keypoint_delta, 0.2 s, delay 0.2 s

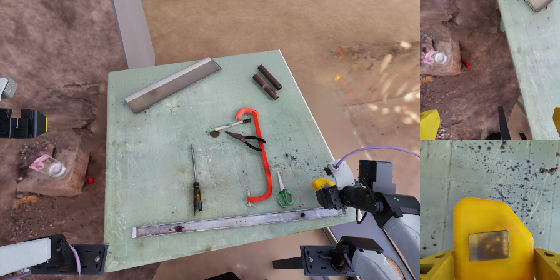R 378 715 216, -10 90 43, 95 -5 31, 59. L -458 469 306, -1 88 48, 100 1 -1, 94. Camera 782, 0 87 49, 100 0 0

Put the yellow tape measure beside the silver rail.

R500524500522494511443501490 L500500500500500500500500500
